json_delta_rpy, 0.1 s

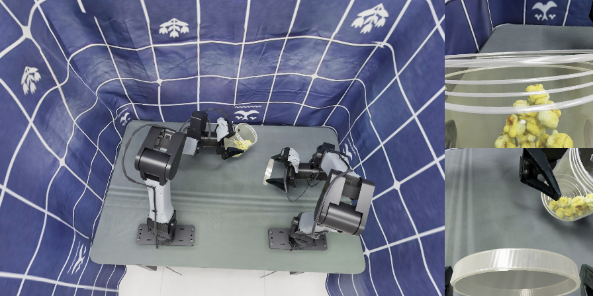R 217 -140 117, 22 88 -41, 97 -26 -3, 93. L 349 -19 96, 16 -95 -28, -99 -16 -2, 94. Camera -189 41 947, 51 0 -86, 3 -100 1

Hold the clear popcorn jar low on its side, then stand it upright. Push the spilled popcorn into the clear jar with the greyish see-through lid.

{"right": {"grip": 0.85}, "left": {"position": {"x": 0.3, "y": 0.1, "z": -0.1}, "grip": 0.85}}
